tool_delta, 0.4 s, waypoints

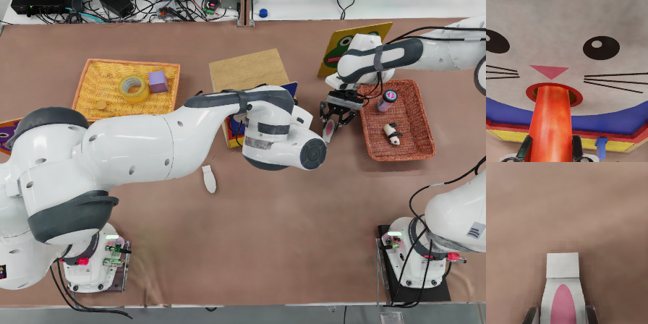R 333 1014 529, -18 84 -51, -94 0 33, 39. L 68 837 435, -23 77 60, 94 1 35, 31. Camera 1034, -1 94 35, 100 1 0

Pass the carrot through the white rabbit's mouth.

R500500500500500500461 L516499513497500500469
